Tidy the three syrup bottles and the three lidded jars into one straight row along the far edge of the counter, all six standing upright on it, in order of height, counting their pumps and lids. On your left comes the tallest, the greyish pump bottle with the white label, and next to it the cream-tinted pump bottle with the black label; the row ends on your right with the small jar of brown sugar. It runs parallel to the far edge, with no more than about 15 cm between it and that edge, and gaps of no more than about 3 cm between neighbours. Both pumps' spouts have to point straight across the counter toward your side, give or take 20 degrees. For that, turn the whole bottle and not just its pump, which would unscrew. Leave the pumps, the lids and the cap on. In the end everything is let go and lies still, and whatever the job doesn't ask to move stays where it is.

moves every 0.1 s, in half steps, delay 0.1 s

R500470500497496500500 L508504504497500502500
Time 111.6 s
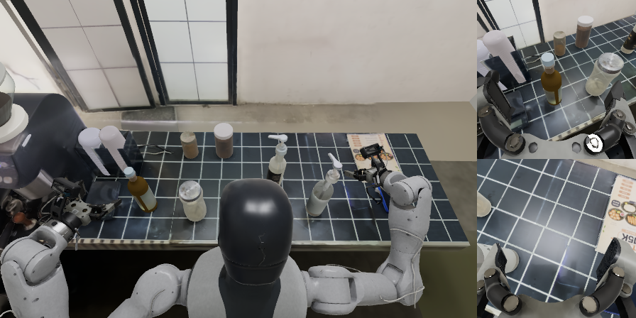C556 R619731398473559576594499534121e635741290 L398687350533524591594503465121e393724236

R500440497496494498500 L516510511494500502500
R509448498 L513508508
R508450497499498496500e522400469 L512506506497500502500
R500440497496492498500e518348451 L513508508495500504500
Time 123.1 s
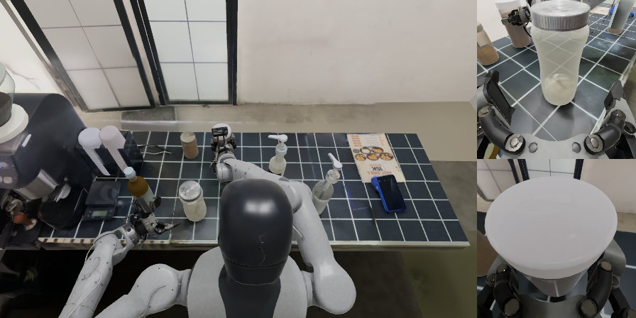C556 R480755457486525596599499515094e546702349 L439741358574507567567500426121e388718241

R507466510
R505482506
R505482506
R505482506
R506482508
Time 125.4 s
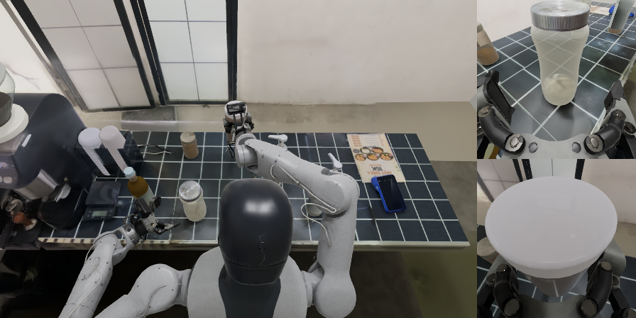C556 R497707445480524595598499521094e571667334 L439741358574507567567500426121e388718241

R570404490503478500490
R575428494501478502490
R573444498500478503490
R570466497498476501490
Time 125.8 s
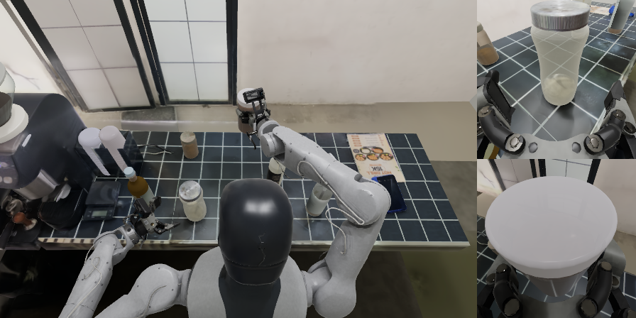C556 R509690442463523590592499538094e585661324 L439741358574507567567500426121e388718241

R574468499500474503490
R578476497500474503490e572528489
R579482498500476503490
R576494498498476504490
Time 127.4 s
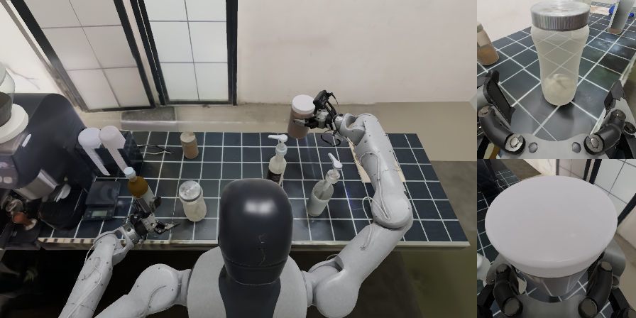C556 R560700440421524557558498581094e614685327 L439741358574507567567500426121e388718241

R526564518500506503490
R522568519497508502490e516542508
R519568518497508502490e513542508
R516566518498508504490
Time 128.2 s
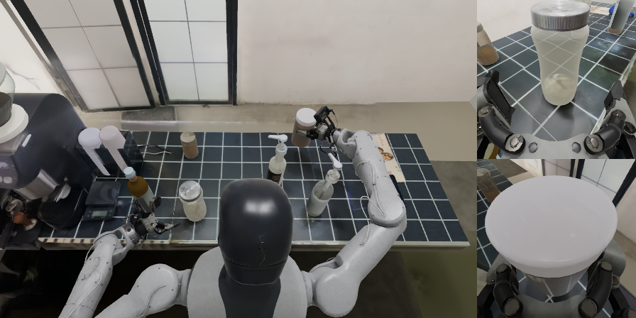C556 R569726449429523566568498574094e617698331 L439741358574507567567500426121e388718241

R508572517498510501490
R505574516497510502490
R505574516497510502490
R499546508498506501490
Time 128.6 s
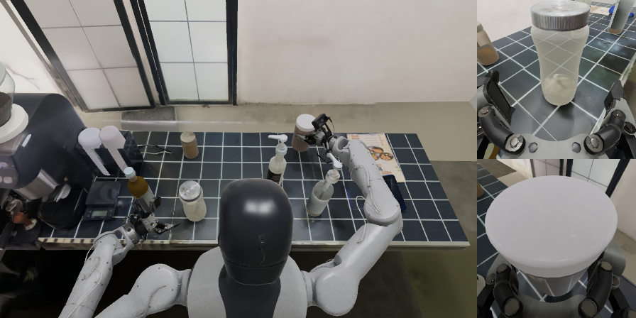C556 R572739453434523572573498568094e617703333 L439741358574507567567500426121e388718241

R498540507498504501490
R497540510500506503490
R497548510498506501490
R492530503
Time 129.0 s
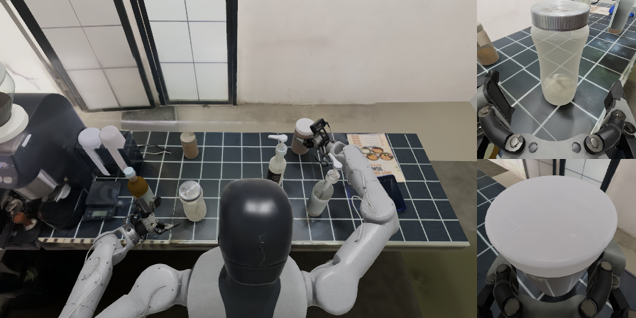C556 R574748455438523575577498564094e616706334 L439741358574507567567500426121e388718241

R494524502
R495522504498502501490
R494526502
R493520500
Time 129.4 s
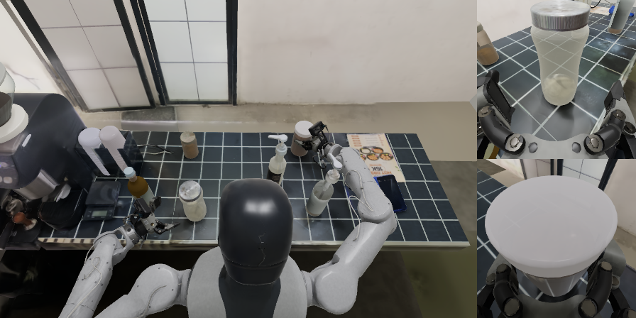C556 R574752456439523576578498563094e615708335 L439741358574507567567500426121e388718241

R494518502500502503490
R494518502
R493518500
R493518500
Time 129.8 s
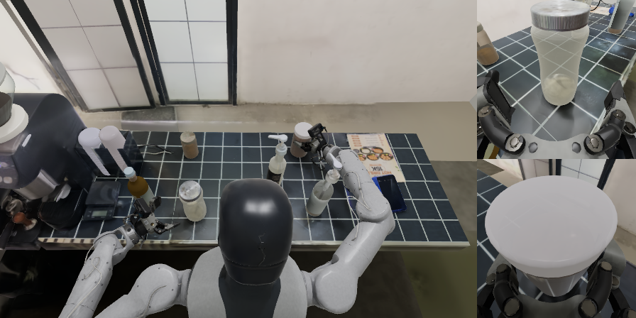C556 R574755457440523577579498562094e615709336 L439741358574507567567500426121e388718241

R493512500
R492510499e492494506
R493510498e494492505
R492510496
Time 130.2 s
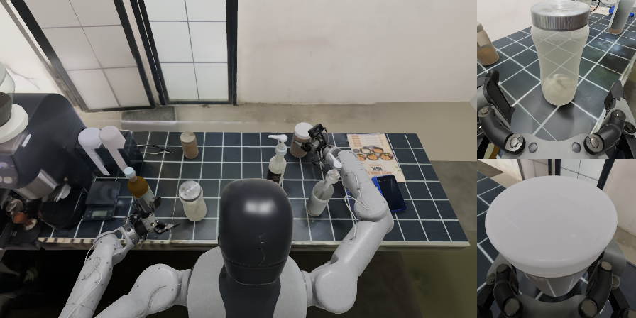C556 R574756458440522577579499561094e614710337 L439741358574507567567500426121e388718241

R492510496
R492510496
R495510496
R495508496
R496508498
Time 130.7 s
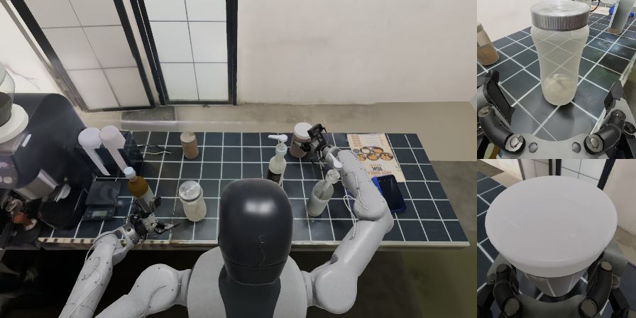C556 R574756457440522577579499562094e613709337 L439741358574507567567500426121e388718241

R496508498
R499508498
R500508497
R500506497
R500506497497500500514
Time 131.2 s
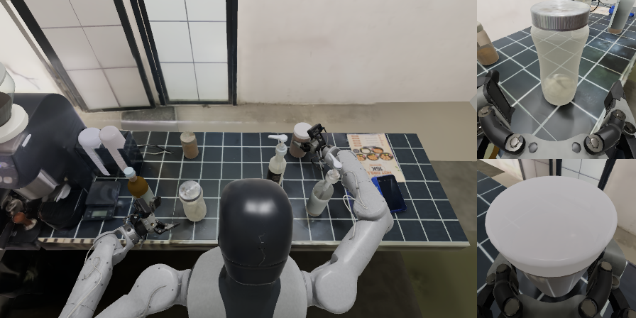C556 R573756457440522577579499562094e613709337 L439741358574507567567500426121e388718241

R500506497497500500511
R500502500500500500507
R502494503
R501496502
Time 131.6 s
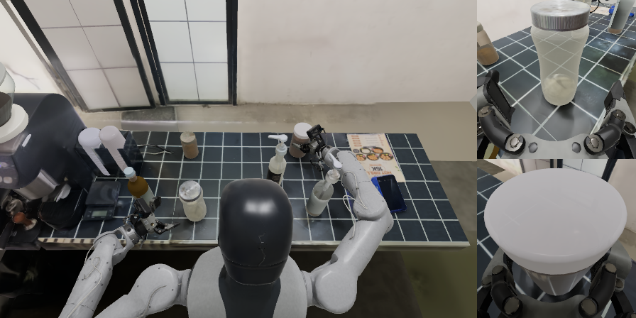C556 R573758457440523576578499562104e614709337 L439741358574507567567500426121e388718241

R501496502
R518490481
R534484462
R550480453
R548480451
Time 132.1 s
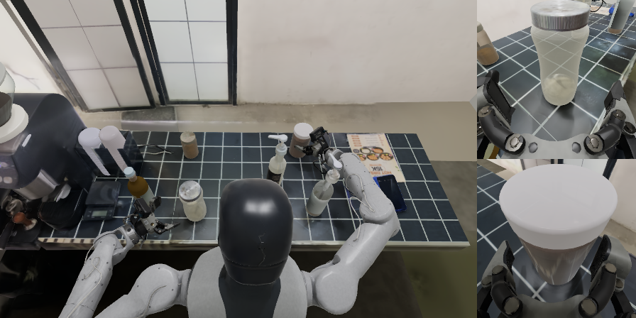C556 R577756452439523576578499563104e618707332 L439741358574507567567500426121e388718242

R550482450 Le495482506
R549482448 Le493478508
R549486448 L502504499
R549486448
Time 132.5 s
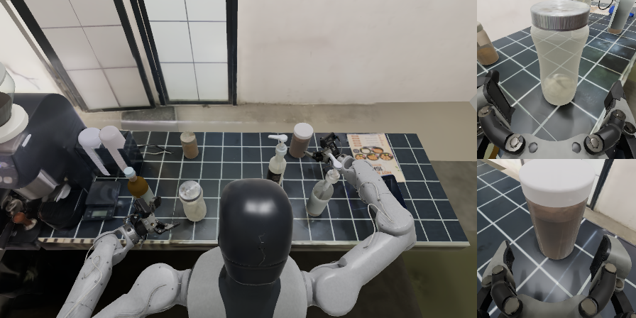C556 R586754441440523576578499562104e626705322 L439741358574507567567500426121e387716243

R549488448 L520504513
R549488448 L541510524
R546488448 L555510526
R546488448 L553510530
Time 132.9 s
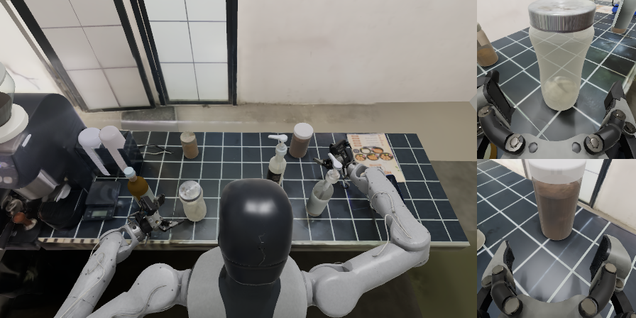C556 R595752431440524576578499562104e633706310 L444743362573507568568501427121e385716247

R544486452 L549510528
R537488460 L542508523
R529490468 L534506519
R517494482 L520504510
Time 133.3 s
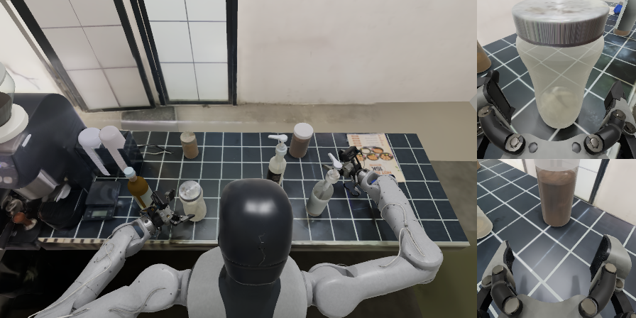C556 R602751421440524576578499562104e637709300 L452745368573507567568501426121e380716256

R514494485 L516504508
R512496483 L516502511
R515494484 L516502511
R512494486 L513502508
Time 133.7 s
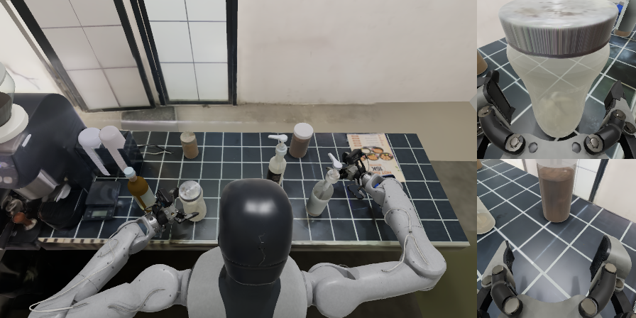C556 R605750418440523576578499562104e638712296 L456746370574507567567500426121e378716261

R509496488 L510502507
R507496492 L509502506
R507496492 L508502507
R507494492 L508502507
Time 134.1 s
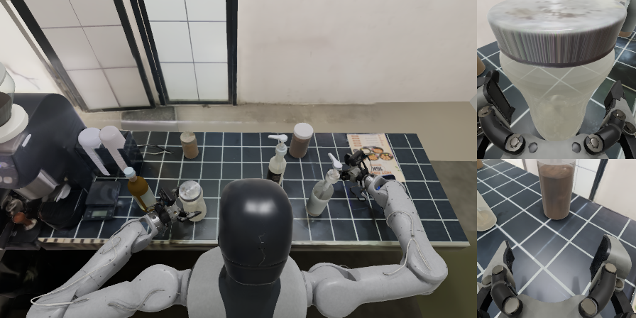C556 R607750416440523576579499562104e639713293 L458746372574507567567500426121e377715264

R507494490 L508500507
R505496494 L505500504
R502496499
hold
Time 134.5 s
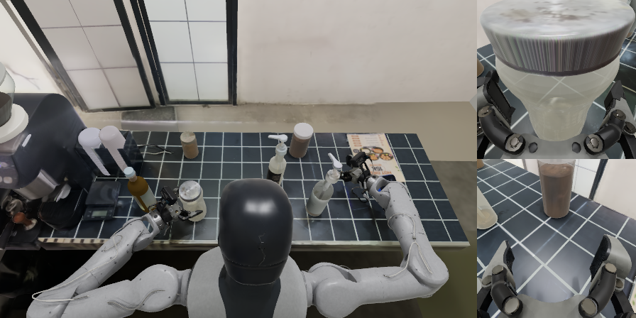C556 R608750415440523576579499562104e639714291 L459747373574507567567500426121e377715266

hold
hold
hold
hold
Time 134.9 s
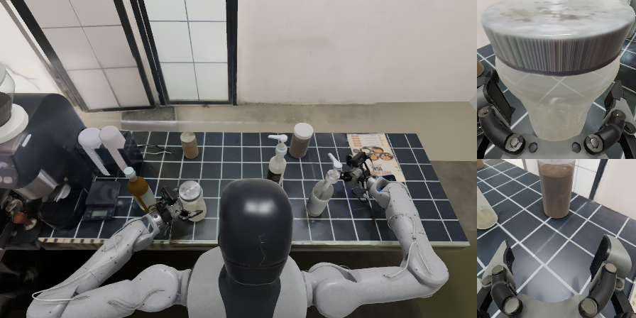C556 R608750415440523576579499562104e639714291 L459747373574507567567500426121e377715267

hold
L500500500502500499466
L500500500502500499466
L502504499498500501478
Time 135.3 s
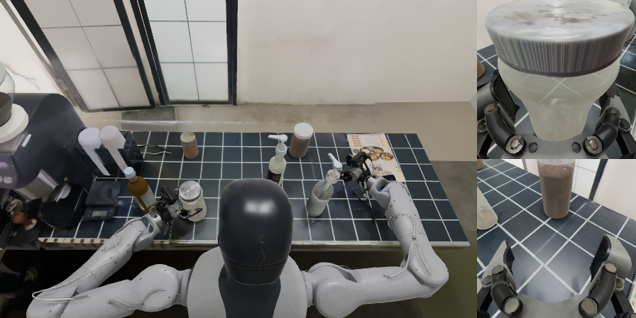C556 R608750415440523577579499562104e639714291 L459746373574506567567500426103e377715267

L502502499498500501490
L502502499500500500490
L499502498500500500490
L500490500
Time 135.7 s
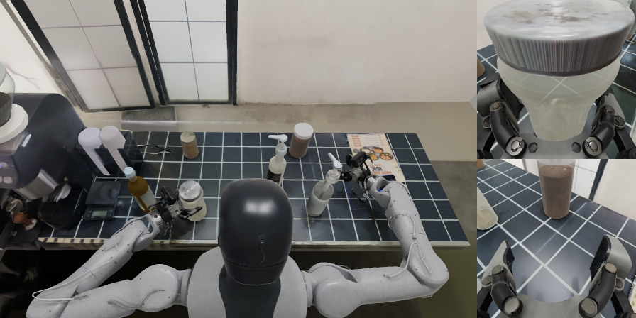C556 R608750415440523577579499562104e639714291 L459746373574506567567500426097e377715267

L500478500
L500460500
L501446502
L501460502
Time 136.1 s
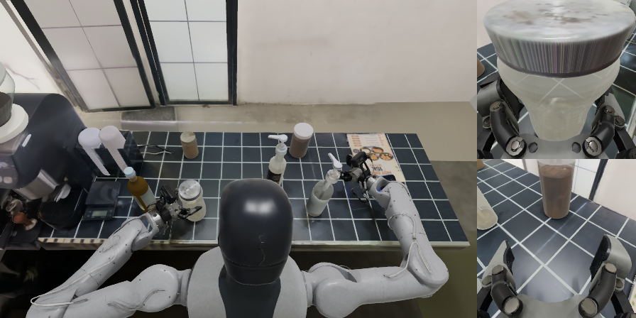C556 R608750415440523577579499562104e639714291 L459743373574508567567499426097e377715265

L501478502
L501488502
L501488502
L501488502
L501488502
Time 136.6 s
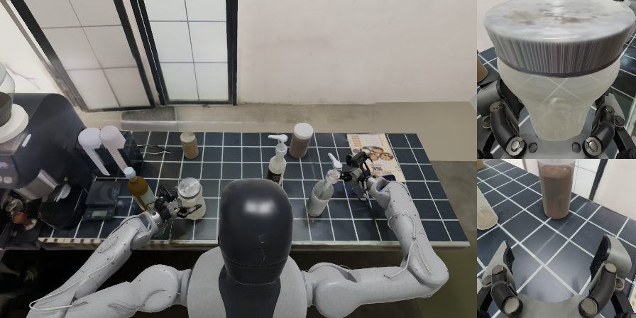C556 R608750415440523577579499562104e639714291 L459741373574508567567500426097e378716263

L503490500
L502494499
hold
hold
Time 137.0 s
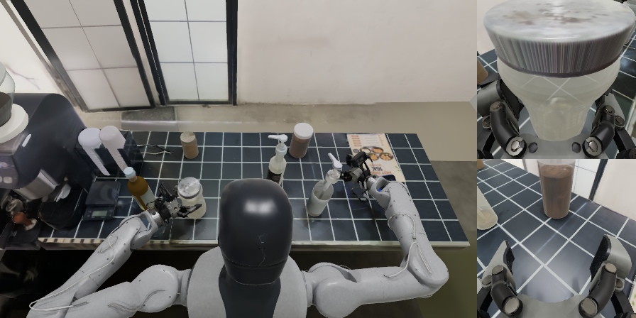C556 R608750415440523577579499562104e639714291 L459739373574507567567500426097e377716264

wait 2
L520496520
L542494539
L554496542
L552496543498500501490
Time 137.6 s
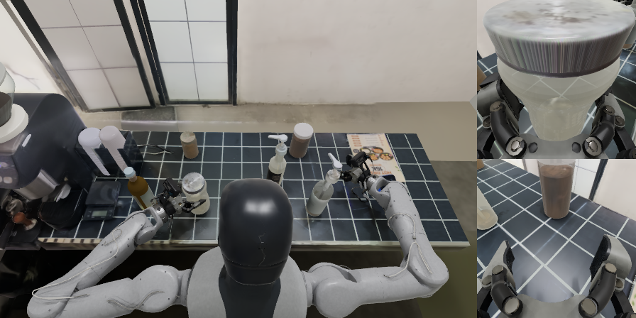C556 R608750415440523577579499562104e639714291 L464738378573506568568500427097e376714272

L552494546
L554492545500500500490
L552490546500498500490
L552490546498498501490
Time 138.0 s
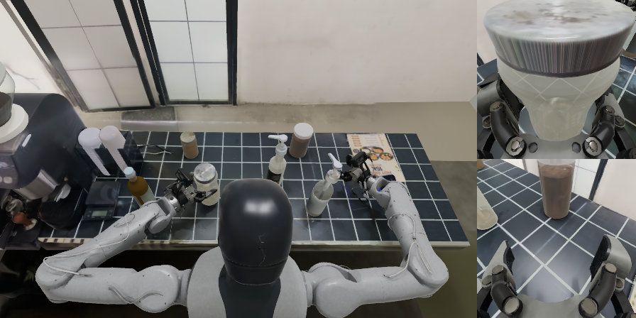C556 R608750415440523577579499562104e639714291 L474736388572506569569499428097e376710291

L550490547501498502490
L552492549501498502490
L553496548501498502490
L552498546501498502490
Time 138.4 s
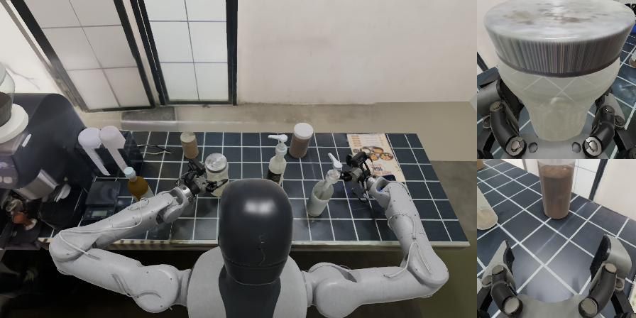C556 R608750415440523577579499562104e639714291 L484734398570506571571499430097e380706308

L552500546
L553500548500498500490
L553502548500496500490
L555504546
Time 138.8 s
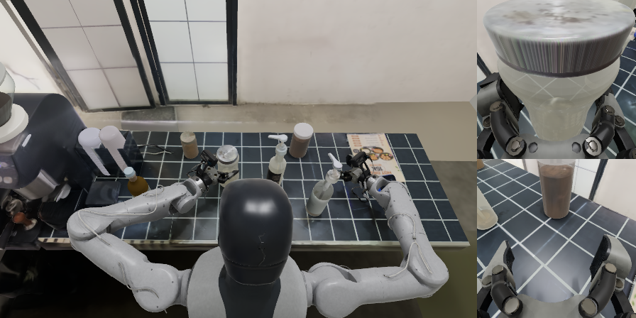C556 R608750415440523577579499562104e639714291 L495733408569506573573499431097e388703323

L555504546501498502490
L553502548
L555504546500498500490
L553506550
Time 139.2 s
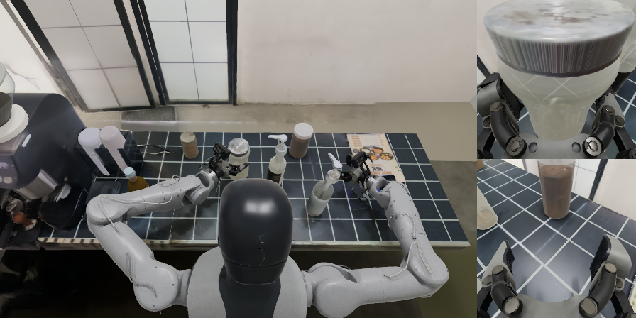C556 R608750415440523577579499562104e639714291 L506734417567506574574500433097e398704334

L553506548500496500490
L553506548
L555508546
L553508548500498500490
